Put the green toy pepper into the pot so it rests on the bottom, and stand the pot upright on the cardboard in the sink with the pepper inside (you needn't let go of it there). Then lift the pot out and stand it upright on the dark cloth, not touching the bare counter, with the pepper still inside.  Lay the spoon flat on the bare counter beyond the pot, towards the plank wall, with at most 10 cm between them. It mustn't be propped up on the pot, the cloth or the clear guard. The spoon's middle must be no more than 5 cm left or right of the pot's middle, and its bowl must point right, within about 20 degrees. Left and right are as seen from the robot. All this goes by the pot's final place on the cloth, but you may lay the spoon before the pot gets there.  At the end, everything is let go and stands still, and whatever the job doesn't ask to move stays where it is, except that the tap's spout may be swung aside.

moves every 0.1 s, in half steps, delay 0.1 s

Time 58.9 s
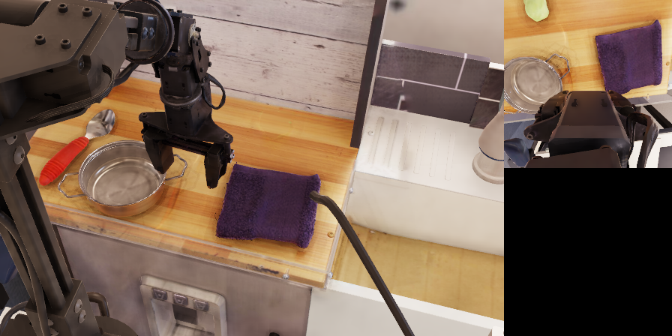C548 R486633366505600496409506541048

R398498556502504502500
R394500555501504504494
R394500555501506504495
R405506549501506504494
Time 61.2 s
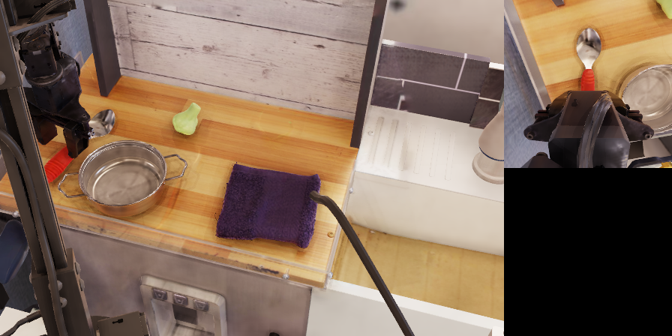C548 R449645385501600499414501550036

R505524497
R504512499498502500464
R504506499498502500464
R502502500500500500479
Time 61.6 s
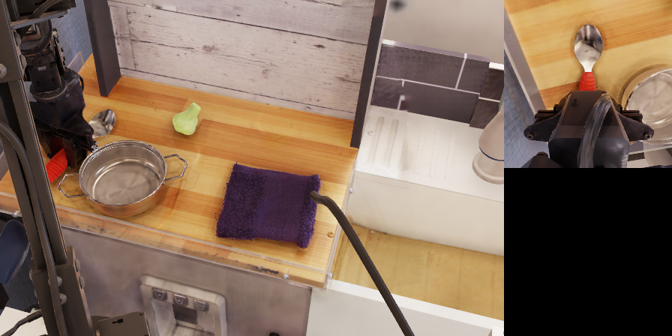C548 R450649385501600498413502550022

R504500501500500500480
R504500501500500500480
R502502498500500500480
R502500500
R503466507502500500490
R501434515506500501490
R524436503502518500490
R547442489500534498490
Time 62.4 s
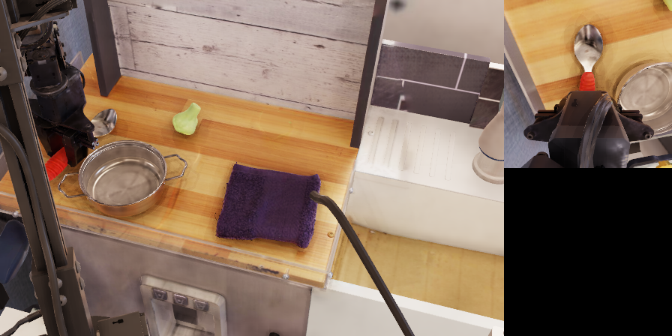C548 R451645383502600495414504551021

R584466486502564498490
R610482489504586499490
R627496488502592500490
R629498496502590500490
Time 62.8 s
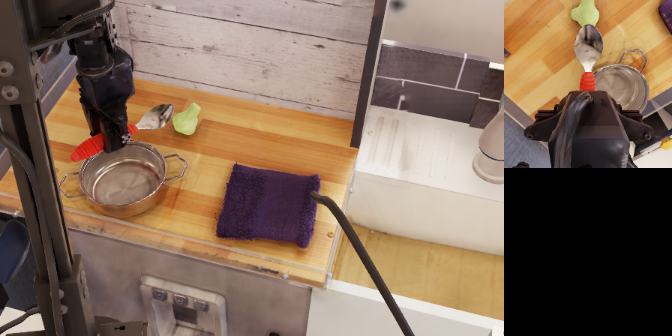C548 R467639382501600496447504585021

R630496511502574498490
R630496523502560500490
R630496531502554500490
R628502531500554500490
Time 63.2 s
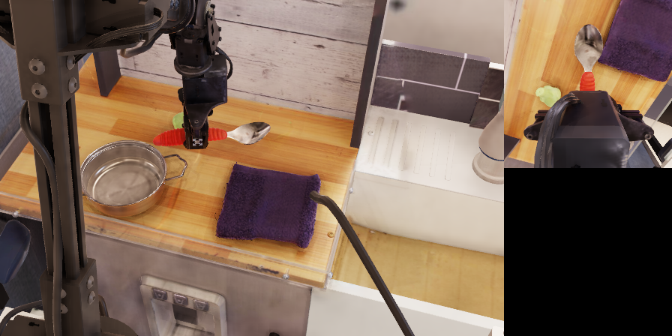C548 R492639383499600497494503600021

R601518524502544498490
R576532519502532498490
R540544506500516500490
R515548499498506500490
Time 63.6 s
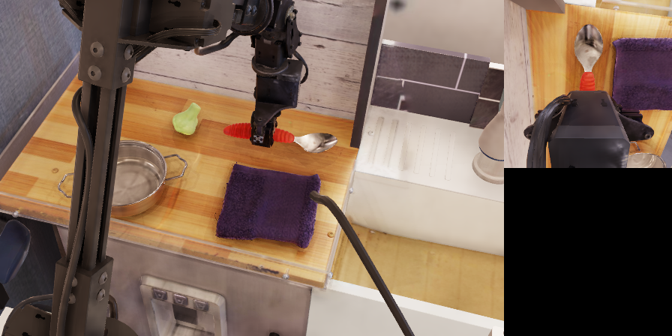C548 R510644386499600497521504598021

R501534496
R498522498
R500508502500500500518
R501500504500500500518
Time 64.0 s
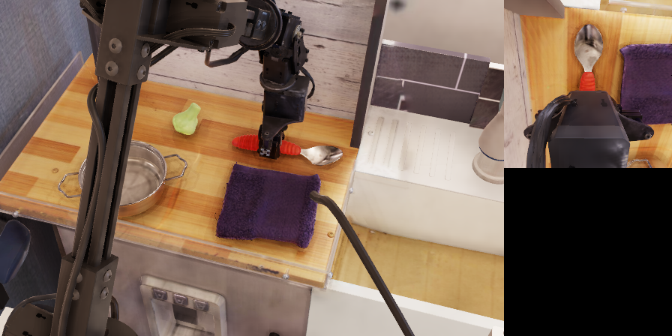C548 R511649387499600497522503598022

R500500502500500500514
hold
hold
R501496504
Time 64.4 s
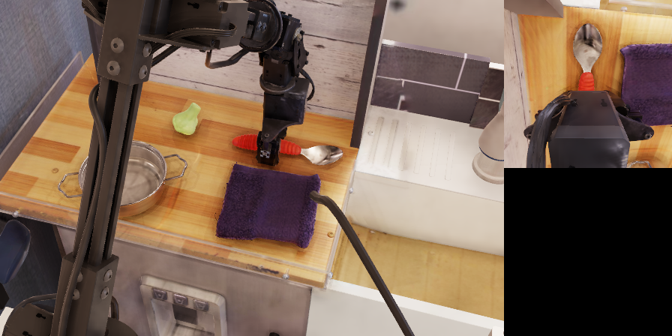C548 R511649387499600497522503597037

R500498502
hold
R502468509502500498500
R508438514505500497500
R489434512503488496500
R478426518505476495500
R452454515500442498505
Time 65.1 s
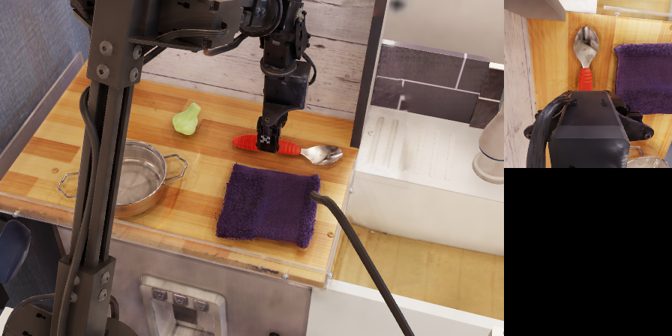C548 R511642387498600496521505598037

R433482518500412500505
R416494525498400500507
R413494530500398498505
R419496529500406498506
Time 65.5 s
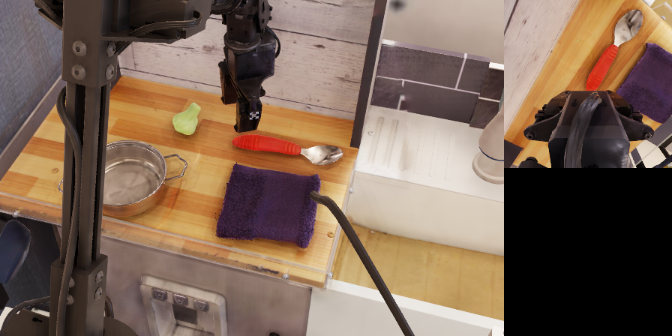C548 R500638392499600497461503592044

R424500526498414500500
R444498518500438500500
R463496513500460498500
R480500506498480498500
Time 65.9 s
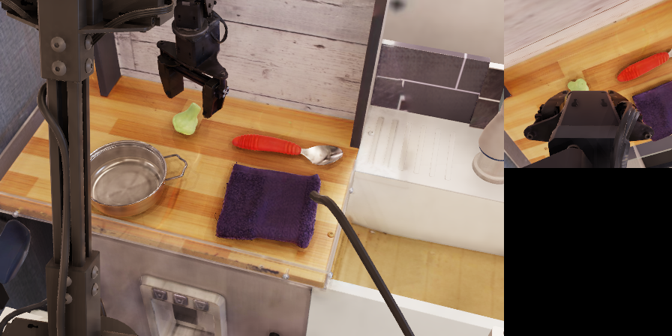C548 R487637396500600498420502560049

R491500502500492500500
hold
R496498501
hold
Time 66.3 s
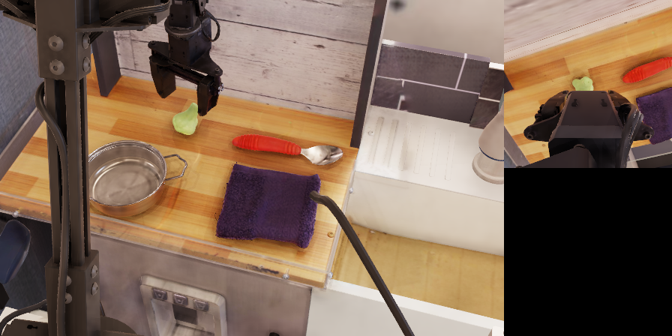C548 R486637397500600498417502556049

R497526495496496499500
R493552493
R495558493
R495550493
R497534493
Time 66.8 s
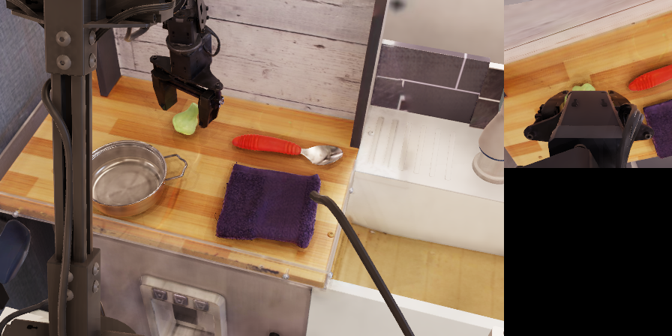C548 R486644398501600499417501555049

R497522495
R497512495498500500460
R497506495498500500460
R498504498498498500465
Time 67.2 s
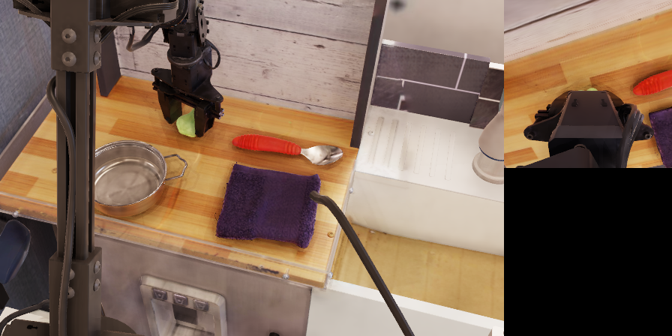C548 R486648397501600498417501555034

R496504497498498500470
R496502497500500500470
R498502498500500500470
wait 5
R499470506502498500490
R500440512504498499490
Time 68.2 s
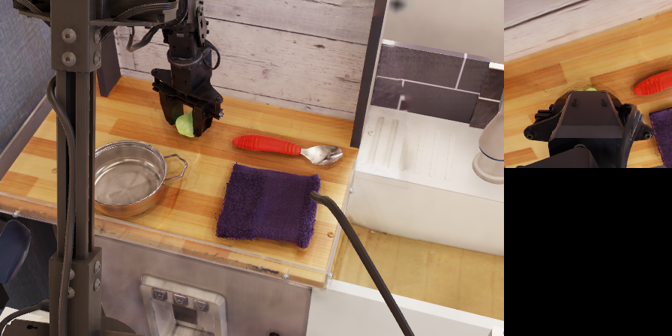C548 R485648397501600498417502555031

R490434488502502498490
R480436466500504500490
R463454440502508498490
R446480420504514499490
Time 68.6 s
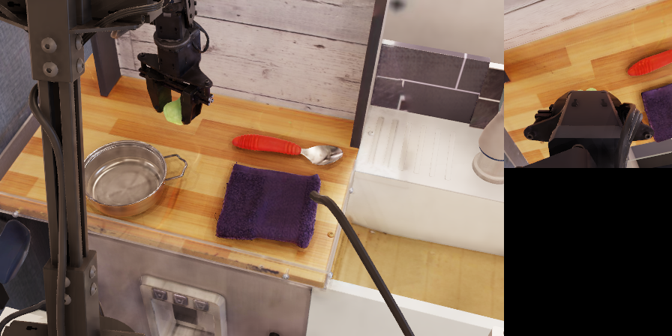C548 R482639392500600497417502556031

R442488420504510499490
R445488424502508500490
R461490448502506500490
R476490467504504499490
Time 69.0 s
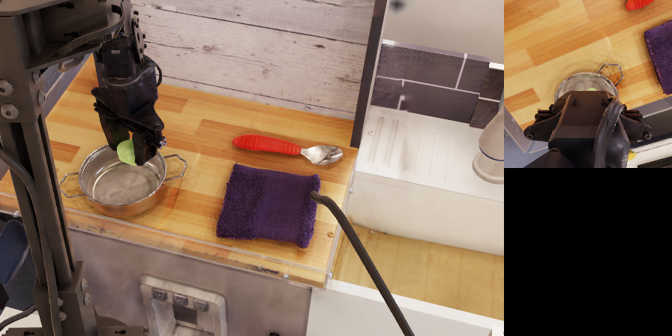C548 R471638375501600496422503562030

R488492488
R496492499
R503494507
R503494505
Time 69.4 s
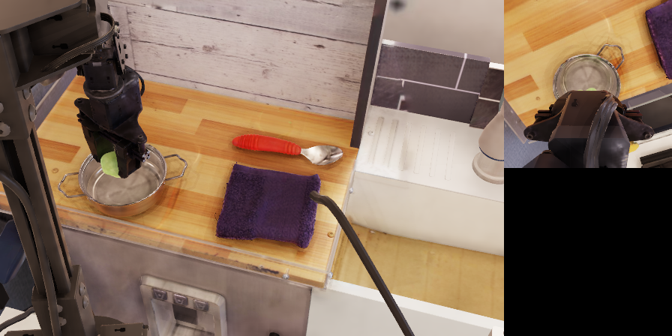C548 R468637372501600496423503563030

R503494505
R503496505
R504496503
R502498502
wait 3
R500524500498502502490
R500550498
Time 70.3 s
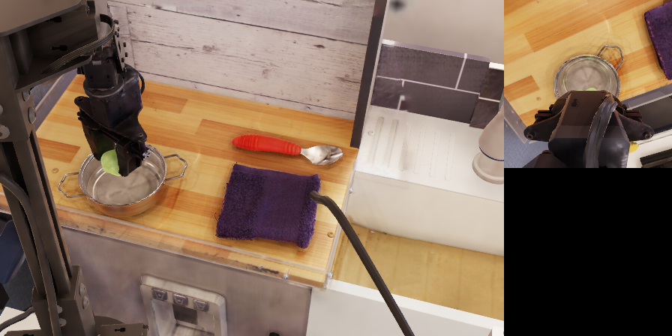C548 R468637373501600499423502563030

R501554494
R500552488492500500490
R500536492494500501490
R500526492
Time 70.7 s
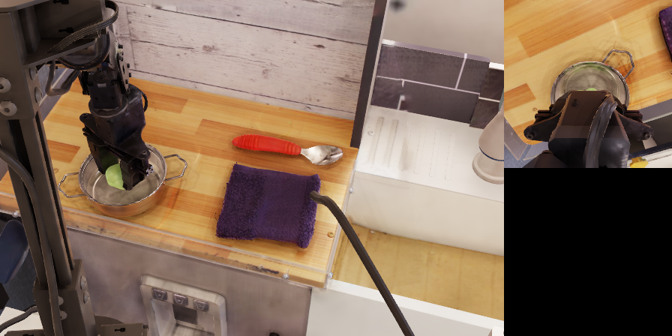C548 R468645373501600499423501563030

R500514492496500501514
R500506492496500501508
R499500496498500500506
R499496496
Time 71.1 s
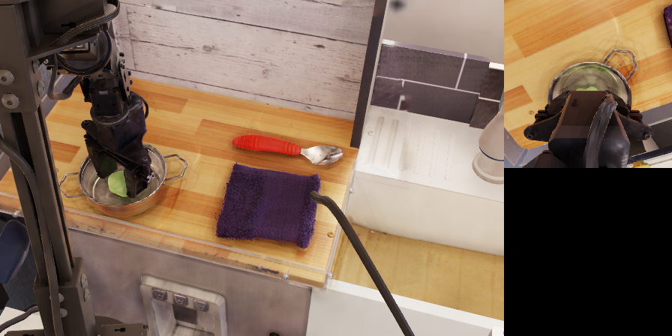C548 R468646373501600499423502563039

R498476502500500500500
R498456508502500500500
R506446501503502505500
R516444493500502510500
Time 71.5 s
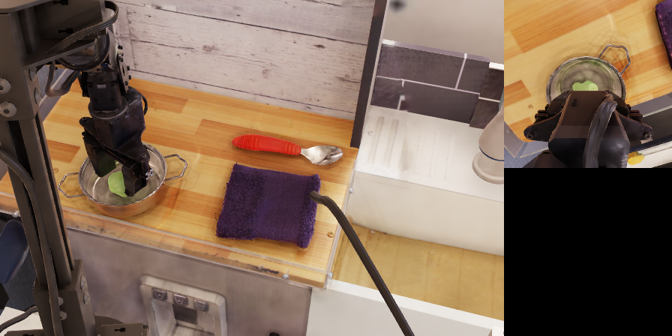C548 R468643371501600496423503563039

R534468472497500518488
R551492455495504526488
R549502458494506521490
R537506468493506515500
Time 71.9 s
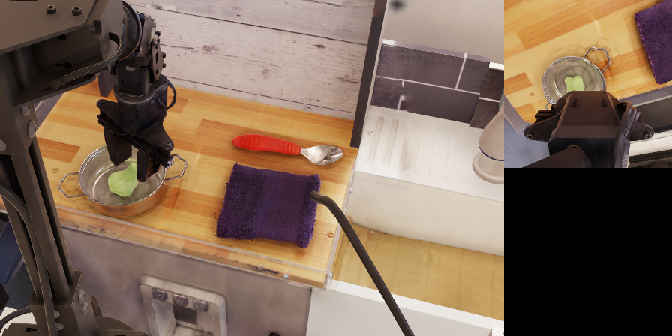C548 R474636368489599497422493562027

R517502485497504507500
R504502491
R497502493
R497502493
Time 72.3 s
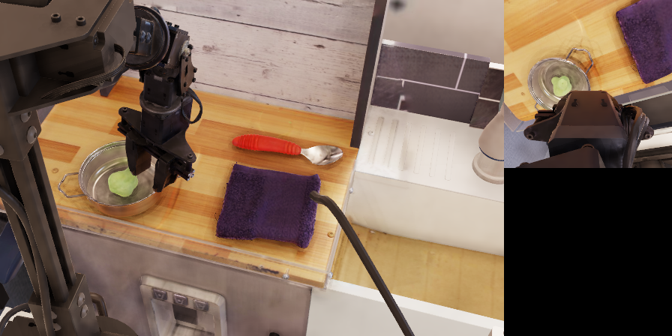C548 R478637366485599496423491563024

R497502493
R497502493
R497500495
R500500498
hold
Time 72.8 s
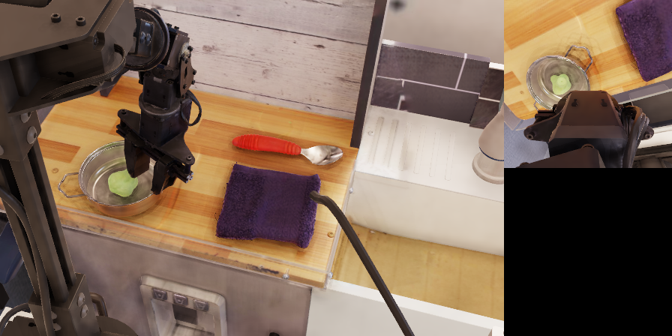C548 R478637365484599495423491564024

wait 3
R496520499
R490540500498498500500
R490542500
R490536498
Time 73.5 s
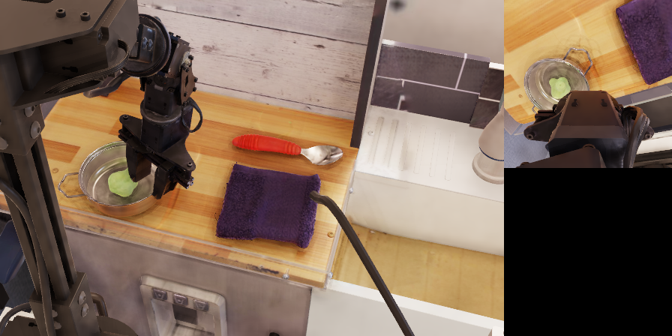C548 R478640365484599496424491565024

R494524499
R496518501
R496510501500498500476
R496506501500498500476
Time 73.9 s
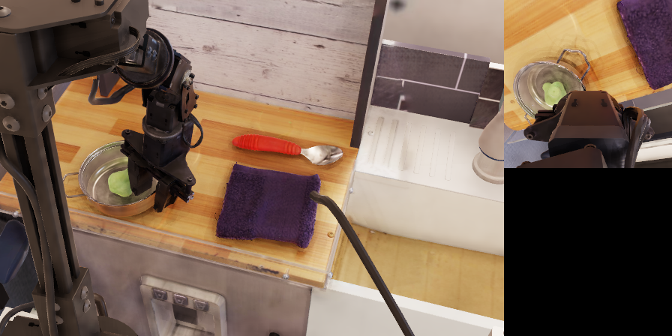C548 R477644365484599495425491565018

R496504501500498500489
R496504501500498500493
R498504502502498500493
R498504502500498500493
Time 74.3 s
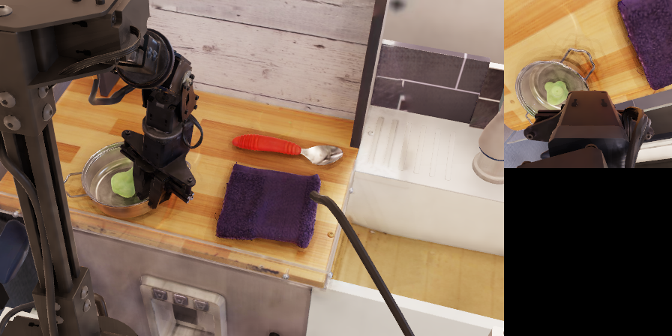C548 R477644365484599495424491565008

R501470506502498498493
R504438513505498497493
R504434513505498497493
R504440513509498496493
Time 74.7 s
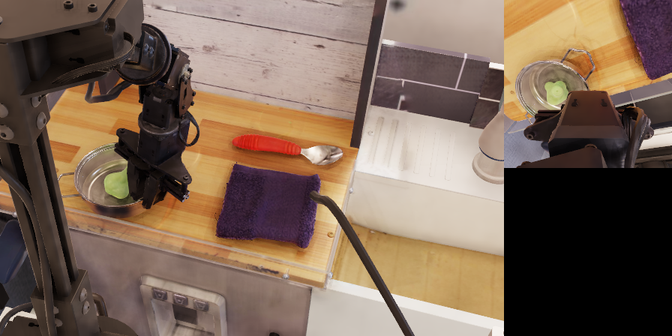C548 R476640363482598492424492564008

R504462511507500497493
R503482507
R503490507
R503490507
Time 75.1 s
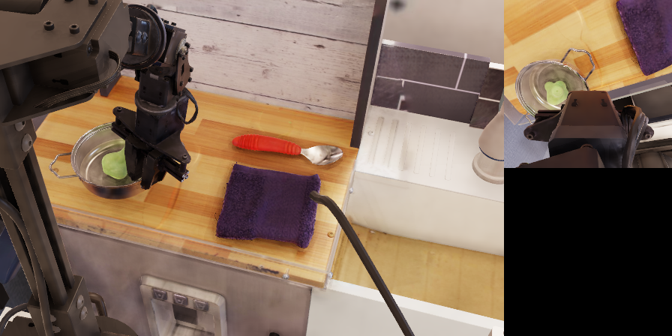C548 R477635364483598494424491564008

R503490507
R503490507
R503494507
R502496502
hold
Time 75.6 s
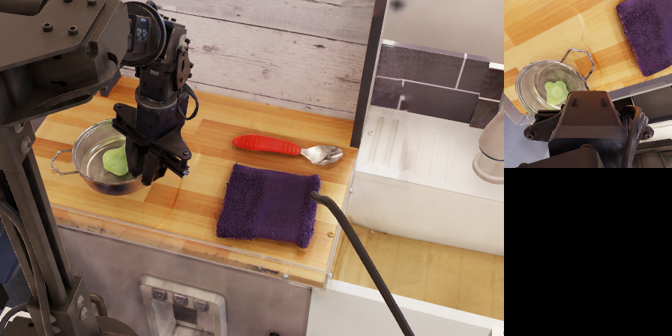C548 R477634365484599495424491564008

hold
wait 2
R523504496498498500493
R547506491
R580504485498494502493
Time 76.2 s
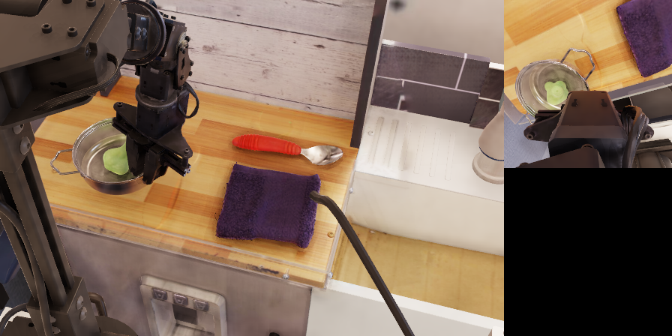C548 R478634365484599495422491562008

R614502477498494502493
R631502474498498500493
R632504470498496502493
R632504470498496502493
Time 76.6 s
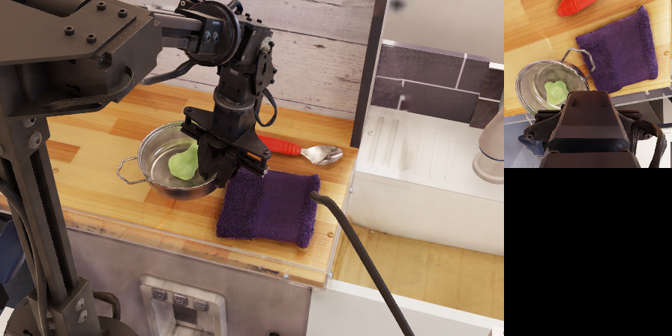C548 R499633362484599494417490554008

R634504471498496502493
R632504470498496502493
R630506468498496502493
R628506468500494502493
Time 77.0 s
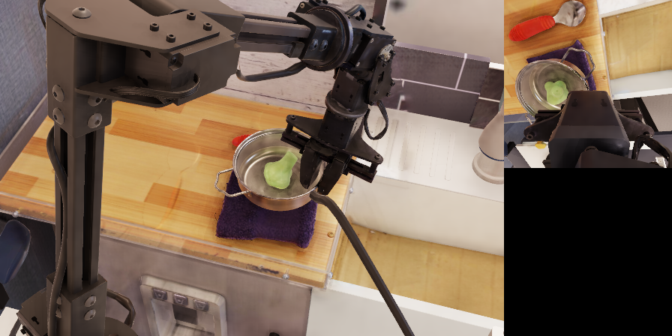C548 R524632359484599493413490548008

R628506468500494502493
R620514470498494502493
R610524470498494502493
R571556479
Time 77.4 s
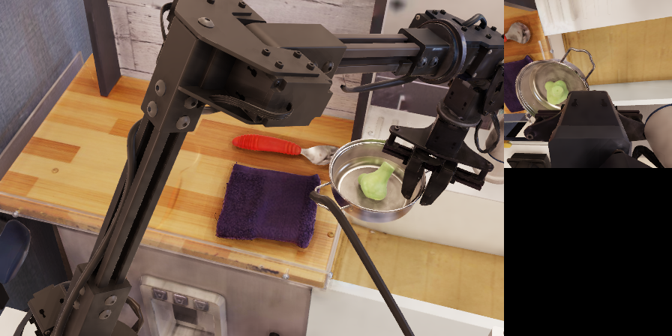C548 R549632355485599492409490541008

R540584483500500500493
R511610486499500504493
R491622484498502508493
R489618486498502508493
